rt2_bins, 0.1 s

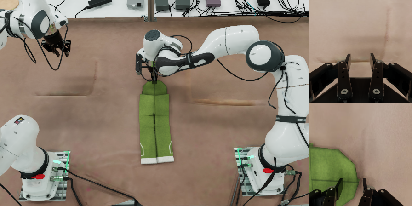R 477 -12 23, -2 -1 -100, 100 0 -2, 42. L 514 453 211, -1 0 -100, -3 -100 0, 42. Camera -233 20 1125, 45 -2 -89, -3 -100 1

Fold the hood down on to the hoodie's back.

0 128 128 127 128 128 128 132 128 128 128 128 128 128 133
